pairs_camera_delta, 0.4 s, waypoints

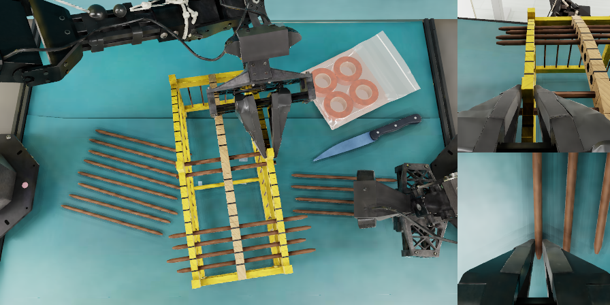R 310 117 675, 1 30 95, 6 -95 30, 5. L 59 -4 528, 15 99 1, -99 15 -2, 9. Camera 694, -1 -29 -96

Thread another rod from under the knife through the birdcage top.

R: position x=-9 y=-34 z=-75 rotation rx=-0.1 ry=-0.6 rz=+0.1 grip=-5 | L: position x=+0 y=+3 z=+11 rotation rx=+1.2 ry=-0.7 rz=+0.6 grip=-9
